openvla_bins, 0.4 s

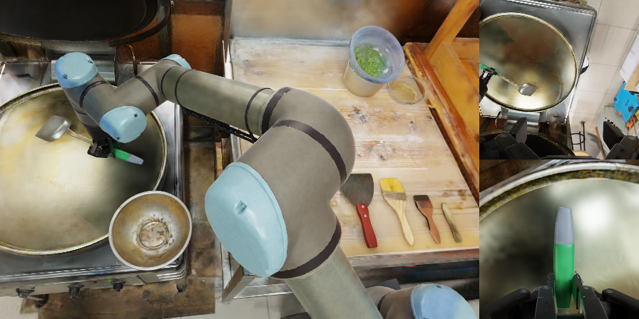R -352 -25 862, -12 48 87, -34 80 -49, 22. L -567 -27 325, -22 -1 97, -96 15 -22, 87. Camera 830, 12 -48 -87

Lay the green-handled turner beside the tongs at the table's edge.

185 120 69 123 145 156 1 128 128 128 128 128 128 255
